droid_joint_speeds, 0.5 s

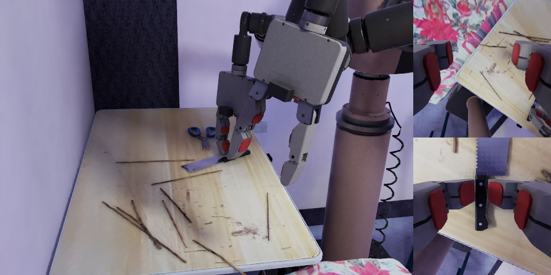R joints -62 115 -150 83 11 -110 -138, 385 -96 13, 11 10 -99, 41 -91 -5, 14. L joints -158 -117 85 -102 43 148 -22, 419 414 254, 28 1 -96, 61 -77 17, 106. Camera 632 1169 659, -13 -90 -41, -99 14 0

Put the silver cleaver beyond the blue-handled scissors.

[0.08, -0.05, 0.01, -0.07, 0.08, 0.08, 0.05, 0.86, 0.00, 0.00, 0.00, 0.00, 0.00, 0.00, 0.00, 0.01]
